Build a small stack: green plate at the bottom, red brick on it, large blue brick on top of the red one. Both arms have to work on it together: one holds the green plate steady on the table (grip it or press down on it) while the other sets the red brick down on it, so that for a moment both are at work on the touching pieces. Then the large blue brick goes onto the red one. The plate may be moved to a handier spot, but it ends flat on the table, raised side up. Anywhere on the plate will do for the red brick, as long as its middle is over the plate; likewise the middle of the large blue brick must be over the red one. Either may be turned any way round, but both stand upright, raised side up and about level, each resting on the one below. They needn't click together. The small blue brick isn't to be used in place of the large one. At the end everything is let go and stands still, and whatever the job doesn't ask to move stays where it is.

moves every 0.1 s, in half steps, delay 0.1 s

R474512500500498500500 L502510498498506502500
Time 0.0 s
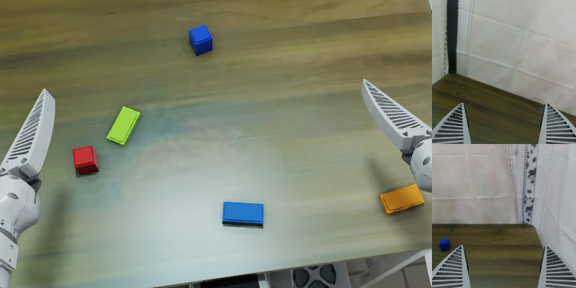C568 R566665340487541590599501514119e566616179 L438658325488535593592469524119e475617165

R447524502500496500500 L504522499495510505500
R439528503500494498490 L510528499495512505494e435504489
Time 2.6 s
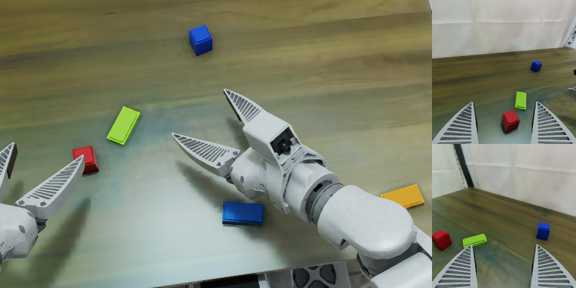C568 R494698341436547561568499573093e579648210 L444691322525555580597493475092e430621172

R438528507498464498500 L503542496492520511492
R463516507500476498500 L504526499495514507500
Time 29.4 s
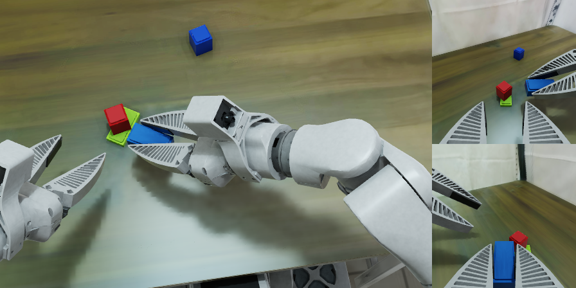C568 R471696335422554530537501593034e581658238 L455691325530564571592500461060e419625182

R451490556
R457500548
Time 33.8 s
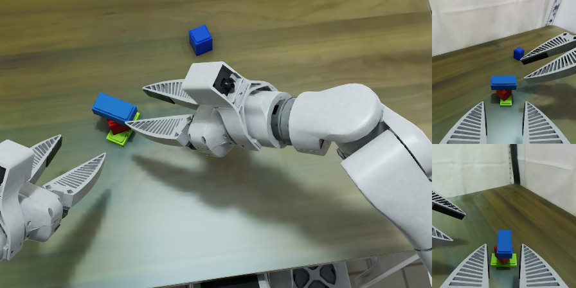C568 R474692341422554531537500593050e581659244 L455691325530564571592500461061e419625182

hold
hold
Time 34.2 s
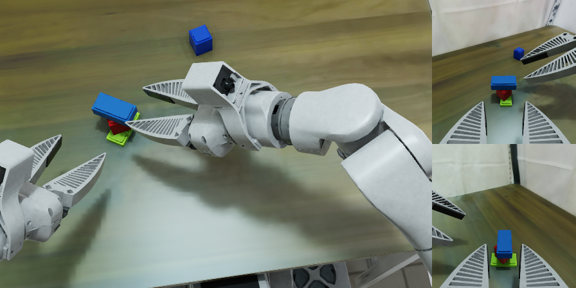C568 R474692341422554531537500593050e581659244 L455691325530564571592500461061e419625182

hold
hold
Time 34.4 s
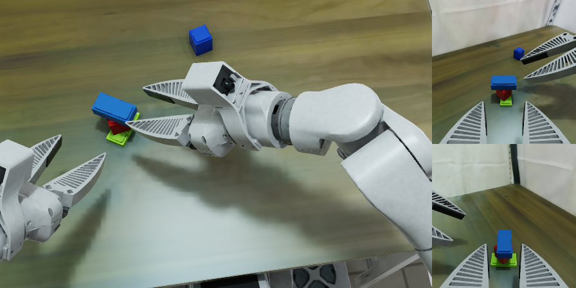C568 R474692341422554531537500593050e581659244 L455691325530564571592500461061e419625182

hold
hold
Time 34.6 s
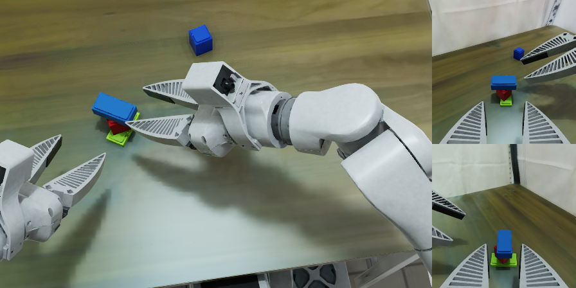C568 R474692341422554531537500593050e581659244 L455691325530564571592500461061e419625182

done
